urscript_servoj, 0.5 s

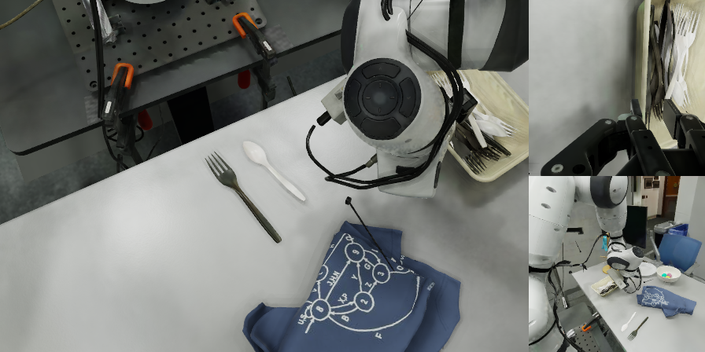R joints -1 31 27 -133 56 160 -41, 438 280 90, -8 51 -86, -15 84 52, 27. Camera 628 -82 808, -31 14 -94, 41 91 0
servoj([-0.0196, 0.5338, 0.4644, -2.3162, 0.9820, 2.7846, -0.7215])
rq_move(176)

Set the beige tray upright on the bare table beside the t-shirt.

servoj([0.0275, 0.3267, 0.3925, -2.4204, 0.8330, 2.6898, -0.5453])
rq_move(174)
